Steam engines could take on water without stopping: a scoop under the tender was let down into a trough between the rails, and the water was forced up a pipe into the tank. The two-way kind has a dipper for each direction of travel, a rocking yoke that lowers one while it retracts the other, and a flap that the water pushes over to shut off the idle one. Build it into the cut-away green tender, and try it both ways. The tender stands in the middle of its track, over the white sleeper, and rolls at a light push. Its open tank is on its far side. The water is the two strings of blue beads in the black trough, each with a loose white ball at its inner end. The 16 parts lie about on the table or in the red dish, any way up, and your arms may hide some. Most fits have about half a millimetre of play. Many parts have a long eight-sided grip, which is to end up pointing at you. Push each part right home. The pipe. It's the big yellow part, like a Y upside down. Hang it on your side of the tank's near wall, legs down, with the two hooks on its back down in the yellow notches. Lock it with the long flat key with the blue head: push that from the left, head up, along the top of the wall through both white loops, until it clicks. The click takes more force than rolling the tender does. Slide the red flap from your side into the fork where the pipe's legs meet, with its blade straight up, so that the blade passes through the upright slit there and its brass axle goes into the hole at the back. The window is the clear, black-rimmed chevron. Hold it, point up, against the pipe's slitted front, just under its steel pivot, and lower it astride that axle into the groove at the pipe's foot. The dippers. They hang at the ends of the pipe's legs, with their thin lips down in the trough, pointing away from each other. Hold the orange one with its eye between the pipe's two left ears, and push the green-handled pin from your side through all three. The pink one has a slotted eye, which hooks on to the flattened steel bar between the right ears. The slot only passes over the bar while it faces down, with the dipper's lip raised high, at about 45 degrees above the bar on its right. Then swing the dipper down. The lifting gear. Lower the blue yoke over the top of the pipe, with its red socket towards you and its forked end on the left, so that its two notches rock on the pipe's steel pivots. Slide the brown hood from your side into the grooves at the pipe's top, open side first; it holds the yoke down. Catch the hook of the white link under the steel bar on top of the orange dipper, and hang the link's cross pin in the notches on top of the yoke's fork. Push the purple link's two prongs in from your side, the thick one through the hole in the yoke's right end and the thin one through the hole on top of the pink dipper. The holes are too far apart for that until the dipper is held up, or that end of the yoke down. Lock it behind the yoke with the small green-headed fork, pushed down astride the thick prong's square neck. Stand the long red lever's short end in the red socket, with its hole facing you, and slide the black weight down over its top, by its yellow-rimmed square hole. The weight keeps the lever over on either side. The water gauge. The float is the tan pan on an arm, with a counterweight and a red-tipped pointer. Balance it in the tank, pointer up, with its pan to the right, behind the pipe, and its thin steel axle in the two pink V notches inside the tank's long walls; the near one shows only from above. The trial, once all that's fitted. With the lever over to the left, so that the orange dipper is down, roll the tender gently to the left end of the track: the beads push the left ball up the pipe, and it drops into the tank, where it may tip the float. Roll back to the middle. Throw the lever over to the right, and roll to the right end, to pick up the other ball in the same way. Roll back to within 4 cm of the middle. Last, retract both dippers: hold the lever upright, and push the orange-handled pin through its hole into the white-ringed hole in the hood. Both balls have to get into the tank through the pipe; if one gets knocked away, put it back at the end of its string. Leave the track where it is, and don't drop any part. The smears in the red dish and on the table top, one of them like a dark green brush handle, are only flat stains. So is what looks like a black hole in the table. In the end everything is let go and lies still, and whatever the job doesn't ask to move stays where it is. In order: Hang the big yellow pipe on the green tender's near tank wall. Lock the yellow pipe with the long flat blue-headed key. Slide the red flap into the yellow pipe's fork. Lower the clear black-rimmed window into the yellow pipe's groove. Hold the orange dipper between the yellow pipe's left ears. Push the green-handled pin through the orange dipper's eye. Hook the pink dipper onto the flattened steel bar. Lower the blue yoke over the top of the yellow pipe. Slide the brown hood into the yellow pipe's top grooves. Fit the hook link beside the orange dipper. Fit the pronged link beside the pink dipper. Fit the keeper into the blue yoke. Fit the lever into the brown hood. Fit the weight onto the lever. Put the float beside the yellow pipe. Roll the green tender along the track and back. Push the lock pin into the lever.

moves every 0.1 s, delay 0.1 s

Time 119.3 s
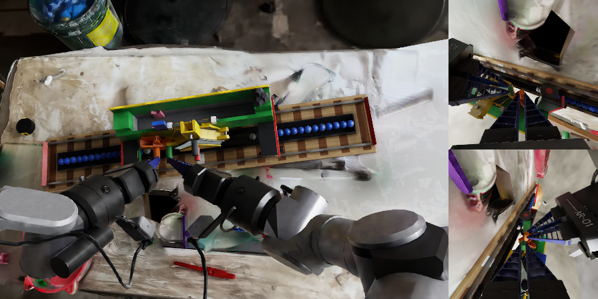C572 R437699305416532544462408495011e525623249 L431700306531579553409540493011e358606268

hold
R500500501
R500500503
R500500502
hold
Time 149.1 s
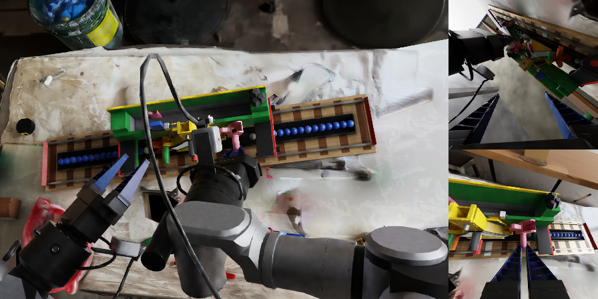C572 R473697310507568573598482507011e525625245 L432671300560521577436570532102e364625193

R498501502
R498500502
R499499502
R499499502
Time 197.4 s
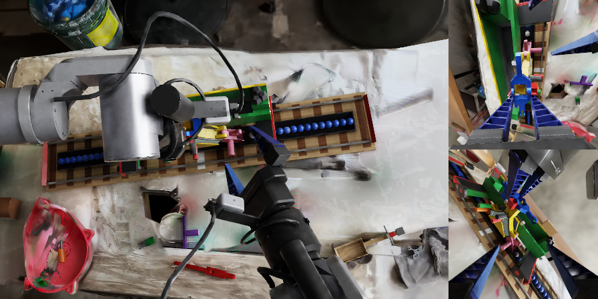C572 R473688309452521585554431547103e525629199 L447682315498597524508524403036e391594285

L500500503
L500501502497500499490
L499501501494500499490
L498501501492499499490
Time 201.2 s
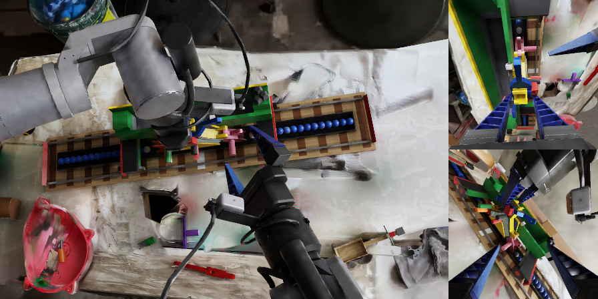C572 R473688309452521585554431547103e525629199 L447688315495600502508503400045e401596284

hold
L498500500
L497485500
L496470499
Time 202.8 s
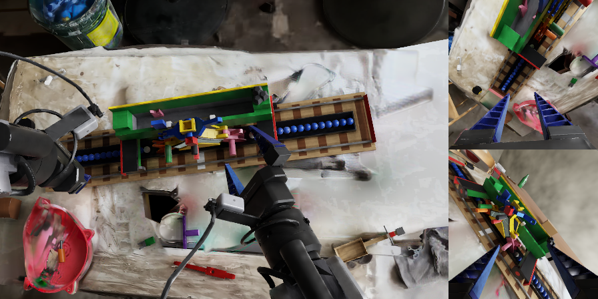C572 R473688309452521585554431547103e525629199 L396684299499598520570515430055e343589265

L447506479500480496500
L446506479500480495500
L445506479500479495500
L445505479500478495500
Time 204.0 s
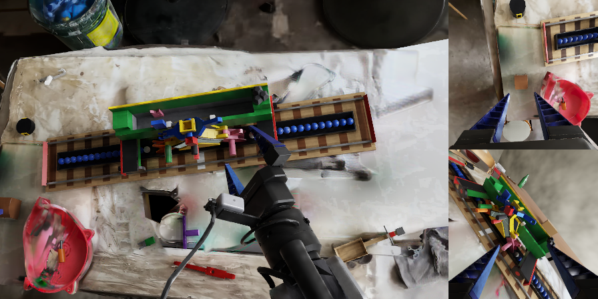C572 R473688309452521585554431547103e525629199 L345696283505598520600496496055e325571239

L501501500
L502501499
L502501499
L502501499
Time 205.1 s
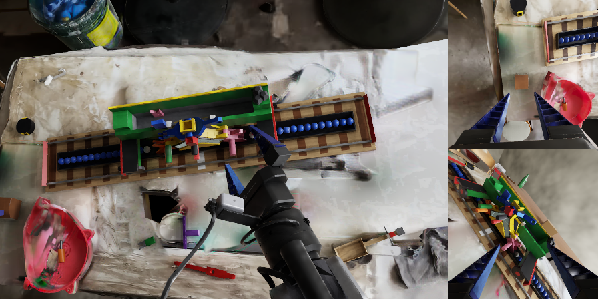C572 R473688309452521585554431547103e525629199 L344697282505598520600496496055e325572239

hold
L500506501500501501500
L500512503
L500514503500500502500
L498510503
L500510503
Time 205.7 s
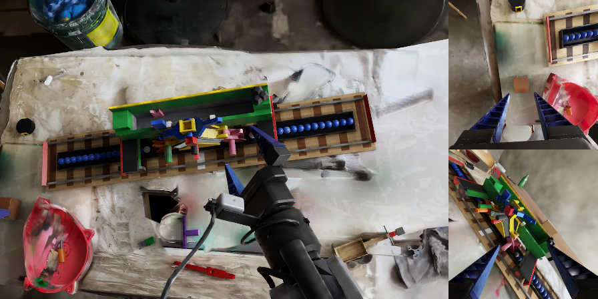C572 R473688309452521585554431547103e525629199 L345701283503598519600498495055e325577240

L498512504501501501500
L499513504
L498509501
L498509502
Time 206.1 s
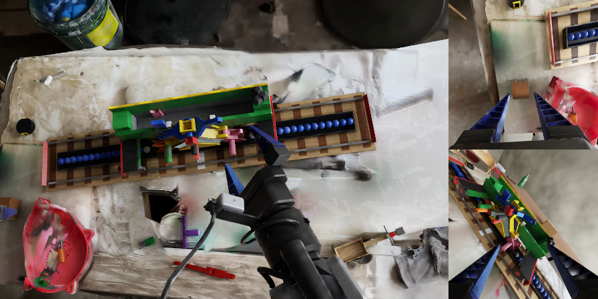C572 R473688309452521585554431547103e525629199 L345706284503598520600498494055e326581241

L499511503
L500508502
L499504503
L499503503
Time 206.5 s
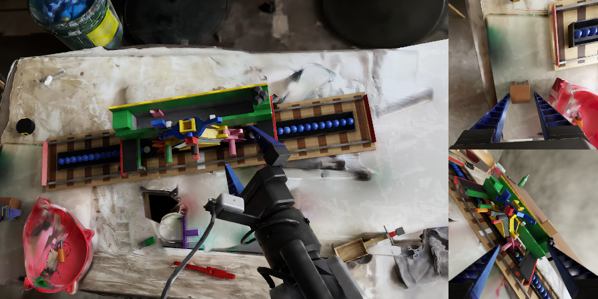C572 R473688309452521585554431547103e525629199 L345710284503598520600498494055e327584241

L499502503500500500460
L499500503500500500460
L499499503501500500460
L499500502501500500465
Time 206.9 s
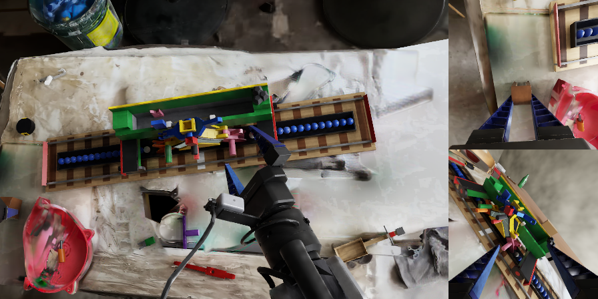C572 R473688309452521585554431547103e525629199 L345710285503598520600498494035e328585241

L499500501500500500465
L499499501500500500465
L499493501
L499487501
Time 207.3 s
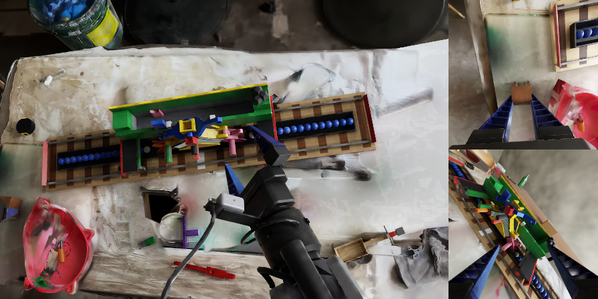C572 R473688309452521585554431547103e525629199 L346710284503598520600498494035e328584241

L496484503
L497484504
L498484504
L497483504
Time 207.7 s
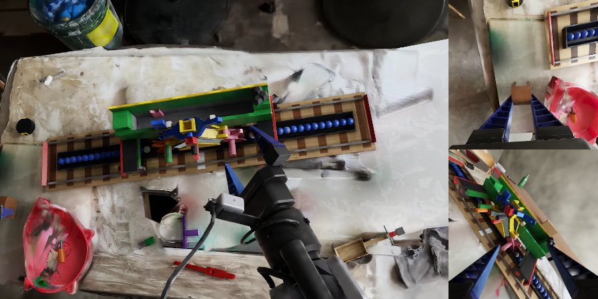C572 R473688309452521585554431547103e525629199 L346705284503598519600498494035e326580241

L497483504
L497485504
L497491504
L497495504
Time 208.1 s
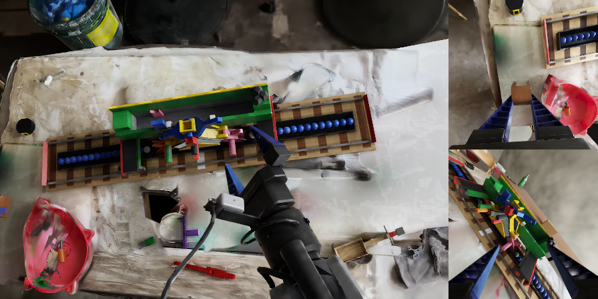C572 R473688309452521585554431547103e525629199 L346700284504598519600498494035e326576240

L496497503
L496497503
L496497503
L496497503
L496497503
L496497503
L496497503
L498498503
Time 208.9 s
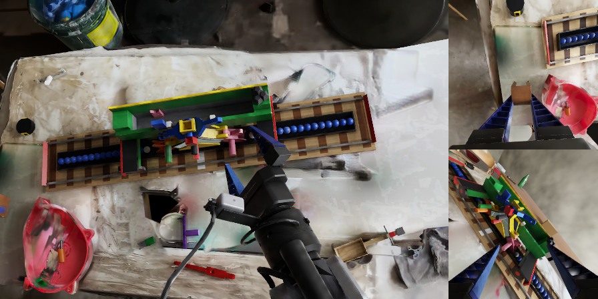C572 R473688309452521585554431547103e525629199 L345700284503598519600498494035e325575240

L499499502
hold
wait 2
R502504497502500500500 L515494505500498498490
R503507494503501500500 L530489510499495495490
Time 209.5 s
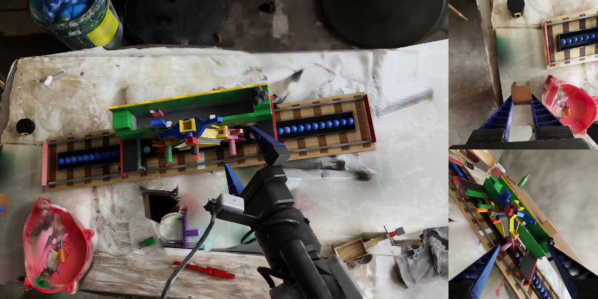C572 R474689308452520585554430547103e525629199 L346699285503598519600498495035e326575241

R502512490500500500500 L546487515499495492490
R502514488498499500500 L555489516499495491490
R502510492 L561489515498495491490
R501503497 L560489514498496492490
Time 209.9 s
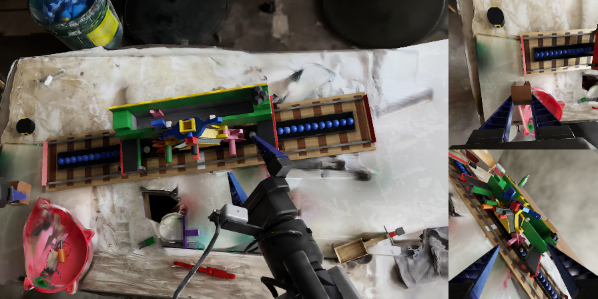C572 R474693305452520586555430547103e524630199 L364694290511598518599488504035e327577244

L560488514498498493490
L559487512497498494490
L560486512497498496490
L560487510498500497490
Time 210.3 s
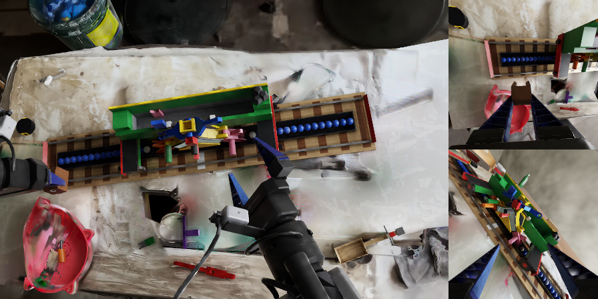C572 R474693304452520585554430547103e524630199 L387689294518597514597480511035e332584251

L561486509499501498490
Re496501497 L559486508498501499490
Re496501497 L561485507499502501490
R501500502 L559485507500501503490e541524530
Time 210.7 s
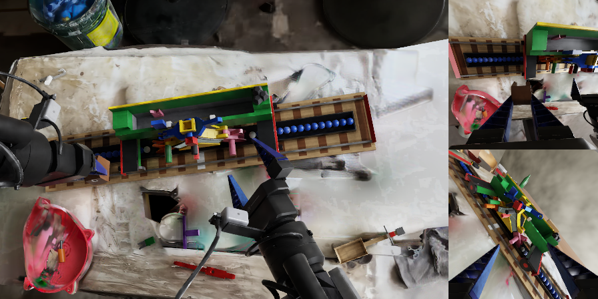C572 R474693304451520585554430547103e524630199 L411683297519598511597480512035e343593263

L559487505502502504490e548523530
L558487506503502506490
L556489505506502509490
L555491506509502510490
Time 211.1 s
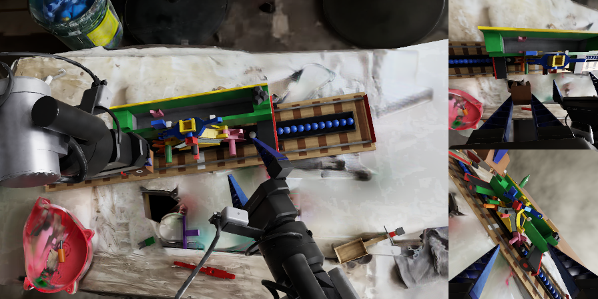C572 R474693304452520585554430547103e523630199 L435678299511598515599488510035e364601274

L544499507508502509490
L534504511508501508490
L517509515505500506490
L507510516502501503490
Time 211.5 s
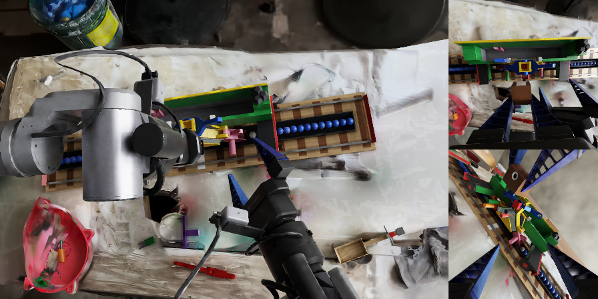C572 R474693304452520585554430547103e523630199 L451678302500596527600498508035e386603281

L500507511
L502502501
L503500498
L503500498
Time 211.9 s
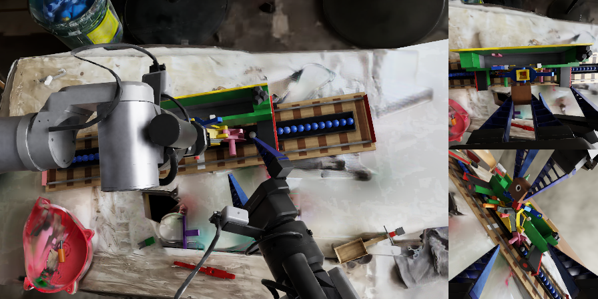C572 R474693304452520585554430547103e523630199 L452680306498596529600500508035e389603281

L503500498
L503501498
L503501498
L501500498
L501500498
hold
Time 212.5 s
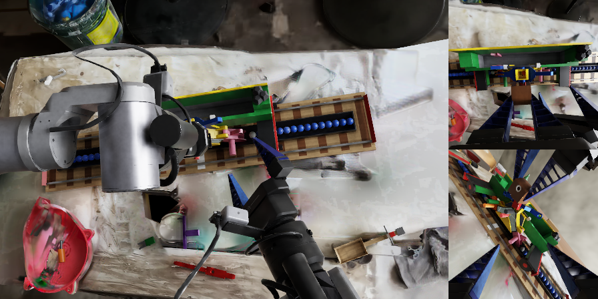C572 R474693304452520585554430547103e523630199 L452680306498596528600500508035e390603281

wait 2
L501500499
L502500499500501499490
L502500500
hold
L498501502
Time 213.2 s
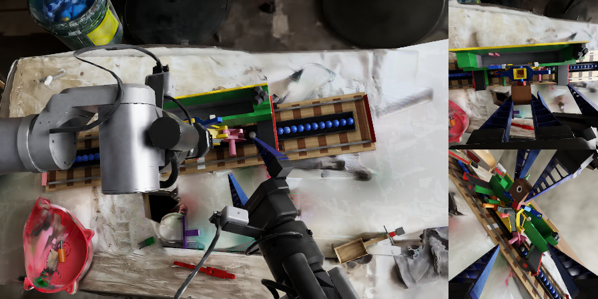C572 R474693304452520585554430547103e523630199 L453680306499596529600499507035e390603281

L498501503
L498500504
L498500505
L498500504
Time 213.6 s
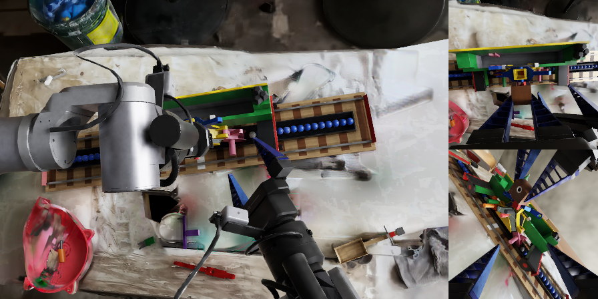C572 R474693304452520585554430547103e523630199 L453680306499596528600499506035e390603281

L498499504
L498499505
L498499507
L498499506
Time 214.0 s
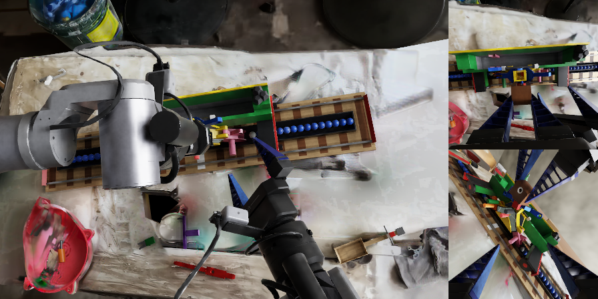C572 R474693304452520585554430547103e523630199 L453680307499596528600499506035e390603281

L498499504
L498500503
L498500503
L499499503e500495503
L499499502e500495503
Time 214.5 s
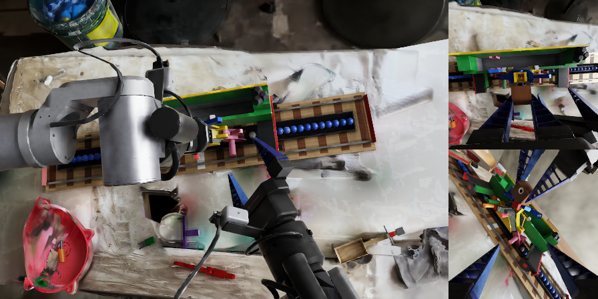C572 R474693304452520585554430547103e523630199 L453680308499596528600499506035e390602281

L498499503
L498500503
L498500502
L498500502
L498500502
L498500502
L498500502
hold
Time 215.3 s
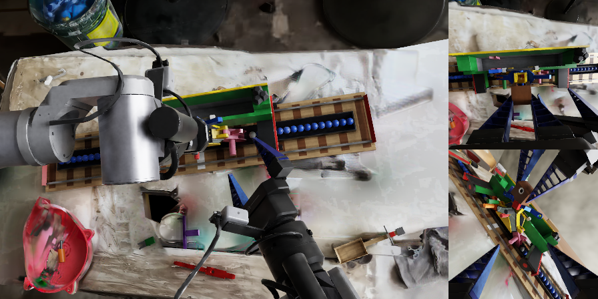C572 R474693304452520585554430547103e523630199 L453680308499596528600499507035e390601282

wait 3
L500499502
L500499503499500501490
L500500503
L501500503
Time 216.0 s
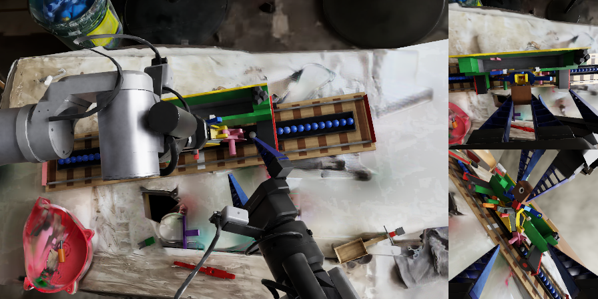C572 R474693304452520585554430547103e523630199 L452680309498596528600500507035e390601282

L502500501
L502499501
L502499502499500500490
L503499502
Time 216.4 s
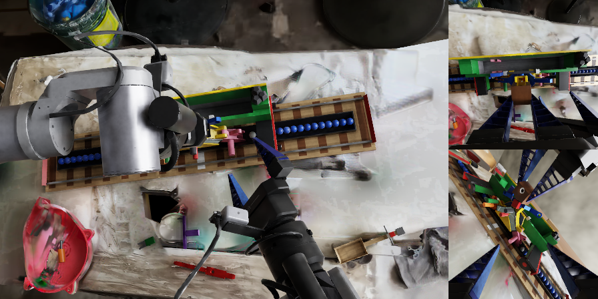C572 R474693304452520585554430547103e523630199 L452680310498596527600500507035e390600282

L503499502499500499490
L503499500
L503499500
L502500500
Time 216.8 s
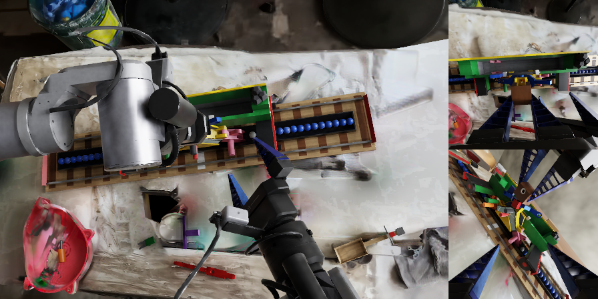C572 R474693304452520585554430547103e523630199 L452680311498596526600500507035e390600282

L502500500
L502499500
L502499500
L502499500
L502499500
L502499500
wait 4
L501500501
L500500502
L500500503
L499500503499500500490
L499499503
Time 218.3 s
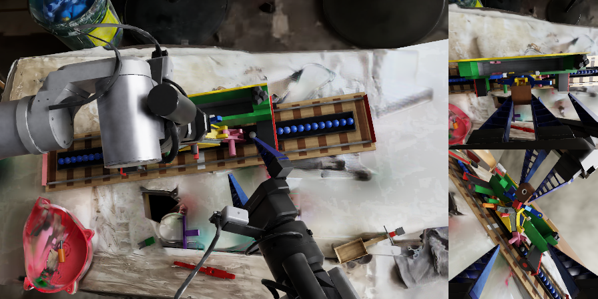C572 R474693304452520585554430547103e523630199 L452680312499597526600500507035e390600282

L499499504
L499499504
L499499505499499500490
L498499505
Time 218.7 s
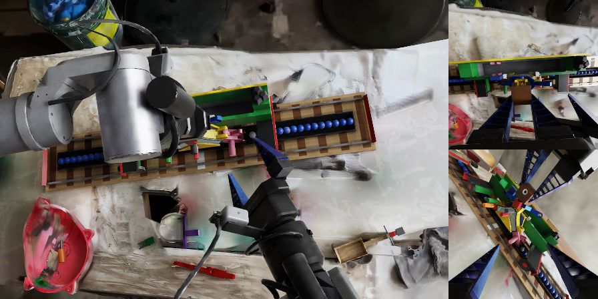C572 R474693304452520585554430547103e523630199 L452680313499597525600499507035e390600283

L499499503
hold
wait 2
L499500503
L499499504
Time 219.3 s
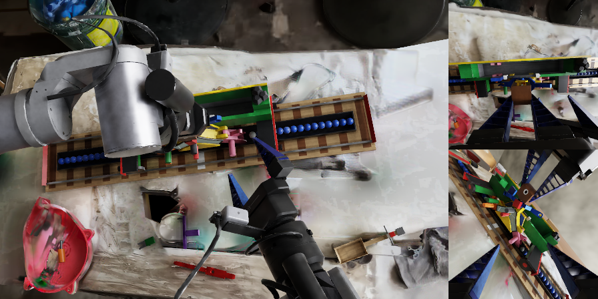C572 R474693304452520585554430547103e523630199 L452679314499597524600499507035e391599283

L499499504
L500499504
L500499505
L500499504
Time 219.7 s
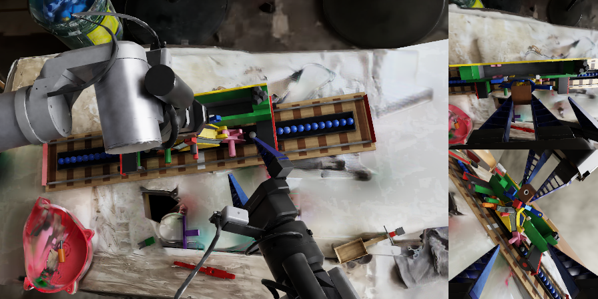C572 R474693304452520585554430547103e523630199 L452679315499597524600500507035e391599283

L500499503
L500499504
L500499505
L500499505
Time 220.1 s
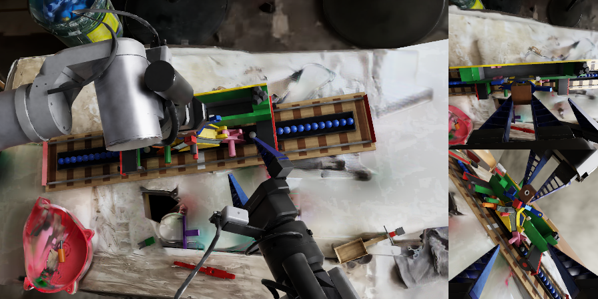C572 R474693304452520585554430547103e523630199 L451679316499597524600500507035e391599283

L500499504
L501499503
L501499502
L501499501
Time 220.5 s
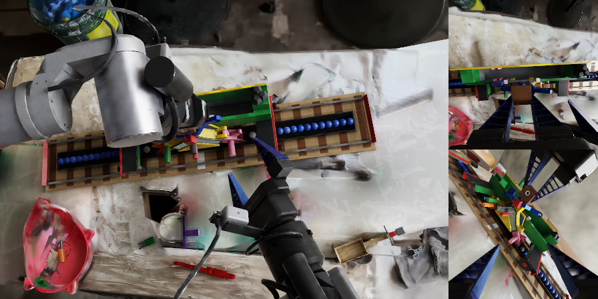C572 R474693304452520585554430547103e523630199 L451679317498597524600500508035e391599283

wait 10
L500499501500500500514
L500499501500500500510
L500500500500500500507
L498504495
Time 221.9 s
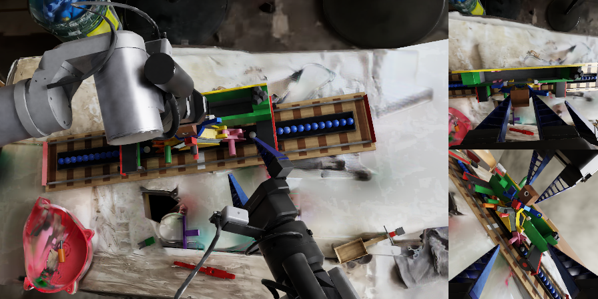C572 R474693304452520585554430547103e523630199 L452678318499597525600499507044e392598283

L498505495
L497505495
L496489492
L495473488498500499500
L477469499499495492500
